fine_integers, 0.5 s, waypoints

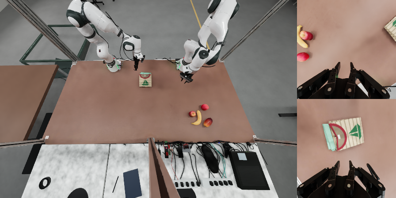R 135 -159 169, 24 -11 -97, 95 -19 25, 38. L 374 384 243, 0 0 -100, -70 -72 0, 39. Camera 877 -12 1040, -35 1 -94, 1 100 0
13465,-15887,16865,22516,18246,1655,3765,37426,38436,24269,-29093,11818,81,3850

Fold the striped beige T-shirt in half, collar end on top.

13776,-23579,21175,25064,18406,198,3750,37407,38437,24274,-29089,11820,88,3806
